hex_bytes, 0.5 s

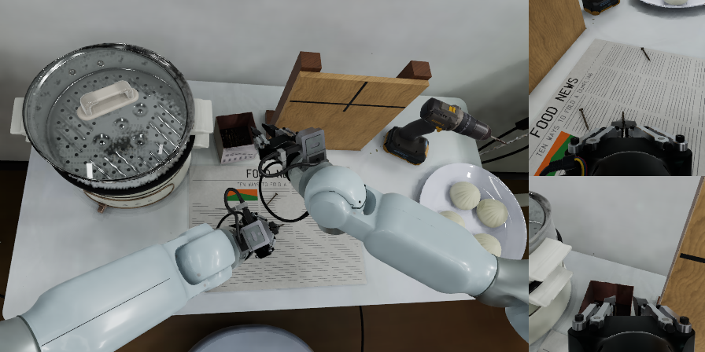R 121 712 372, -32 63 71, 92 2 40, 27. L 179 808 174, 57 75 34, 45 6 -89, 5. Camera 864, 17 92 34, 98 -18 0

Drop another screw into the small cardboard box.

6649E763274E77196CADD8D66D76F99FB7C06C1FFF
